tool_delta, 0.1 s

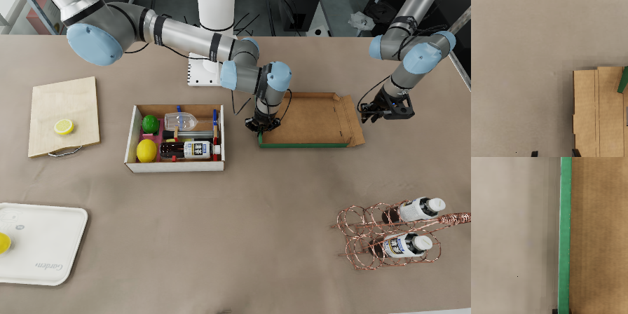R 135 779 481, -1 100 0, 100 1 5, 10. L 564 739 531, 6 100 0, -100 6 -3, 36. Camera 799, 5 90 43, 100 -5 0

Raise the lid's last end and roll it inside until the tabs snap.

R500500500500500500490 L478479516491500500501
